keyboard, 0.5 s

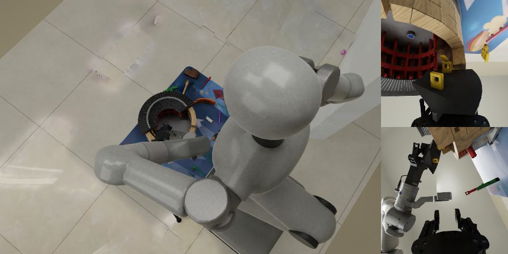R 116 1273 353, -91 -1 -42, 17 91 -39, 30. L -144 1265 375, -61 70 36, -51 0 -86, 7. Camera 1431, 0 95 30, 100 0 0

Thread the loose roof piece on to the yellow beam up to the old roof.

R> r13 i3 q3 x1 L> a1 e1 l1 x5
